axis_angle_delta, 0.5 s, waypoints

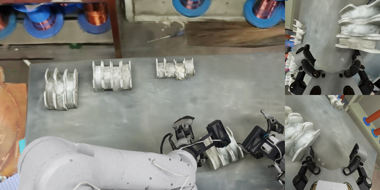R 477 -270 42, 66 58 -48, 75 -52 40, 120. L 429 -111 46, 59 -29 -75, -75 -53 -39, 121. Camera 186 26 1081, 33 3 -94, 8 -100 0

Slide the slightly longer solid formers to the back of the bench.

right position: 5.6 0.0 0.2; rotation: -0.34 0.37 -0.86 2.2; gripper: 12.1
left position: 7.0 -1.0 1.2; rotation: -0.14 -0.96 -0.26 8.4
